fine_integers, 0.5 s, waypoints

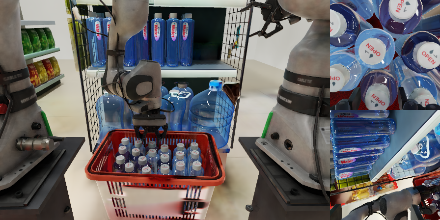R 364 -303 732, 37 80 -46, -31 -36 -88, 89. L 337 32 254, -1 0 -100, 2 100 0, 54. Camera -424 -1 735, 92 -3 -39, -3 -100 1
36431,-30325,73204,-19772,5688,-1935,8920,33704,3207,25379,-284,-31300,59,5360

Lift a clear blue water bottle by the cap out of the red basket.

37451,-23360,66576,-13745,11363,4996,8920,33797,3033,24934,14,-31388,8,858
